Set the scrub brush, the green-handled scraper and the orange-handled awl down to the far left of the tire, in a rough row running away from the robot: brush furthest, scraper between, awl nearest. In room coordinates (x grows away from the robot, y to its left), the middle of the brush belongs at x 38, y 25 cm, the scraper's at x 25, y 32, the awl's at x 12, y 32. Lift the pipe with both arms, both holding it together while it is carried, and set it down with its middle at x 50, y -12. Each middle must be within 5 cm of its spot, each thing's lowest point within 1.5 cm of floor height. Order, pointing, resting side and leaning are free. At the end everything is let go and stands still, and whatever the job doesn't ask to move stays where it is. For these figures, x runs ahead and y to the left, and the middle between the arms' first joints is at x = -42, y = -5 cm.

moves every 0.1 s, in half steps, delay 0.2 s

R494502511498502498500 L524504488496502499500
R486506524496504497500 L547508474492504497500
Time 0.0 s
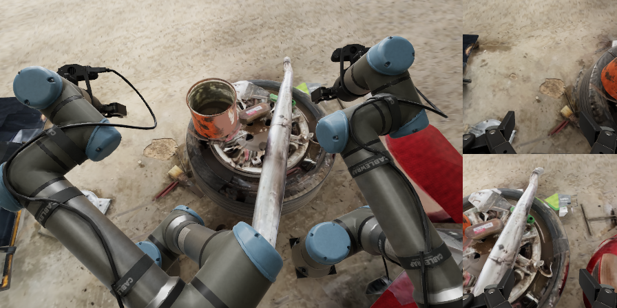C559 R569662395496589546599499511088 L403655376492586550599502512088

R477510541495506495500 L585514454489508496500
R473510548493506493500 L605518443485510493500
R465512561492508490500 L623520434483510493500
R460514568492510490500 L623520432483510491500
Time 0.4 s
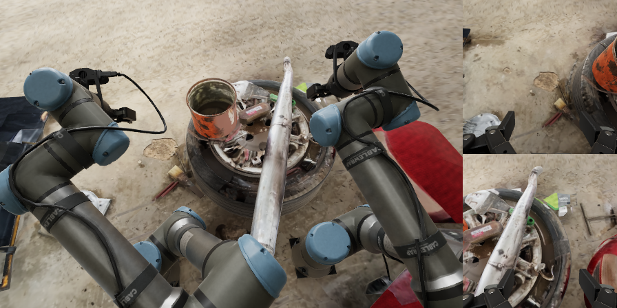C559 R566663400499590544600497508088 L413657371495589546600501509088

R457518574492512488500 L623518432483512493500
R459516572492512488500 L625520432483512491500
R459516572490512488494 L625520432483512491500
R457516574490512488494 L625518432485510491500
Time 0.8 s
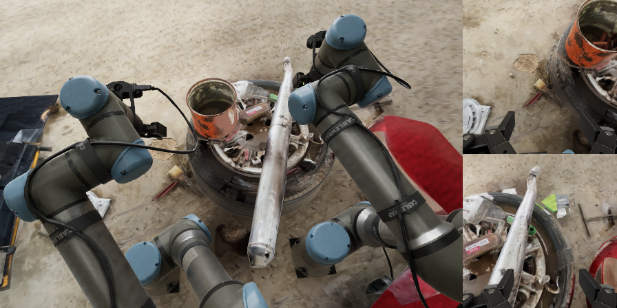C559 R559666412508592539600491502088 L436661358503593536600496502088

R457518574490510488493 L623520432483512491500
R457518574492510488500 L623522432483512491500
R459518572492512488500 L623522432483512491500
R459518574492512486500 L625522432483512491500
